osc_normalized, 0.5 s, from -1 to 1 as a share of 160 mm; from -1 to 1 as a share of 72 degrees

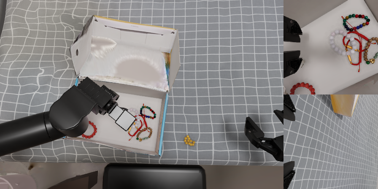R 372 -345 188, 79 19 -59, 25 -97 2, 82. L 414 172 97, 7 5 -100, -78 62 -2, 18. Camera 292 9 856, 20 5 -98, 1 -100 -5

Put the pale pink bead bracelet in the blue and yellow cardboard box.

[0.000, 0.000, 0.000, 0.000, 0.000, 0.000, -1.00, -0.076, -0.437, -0.028, -0.022, -0.015, 0.382, 0.53]
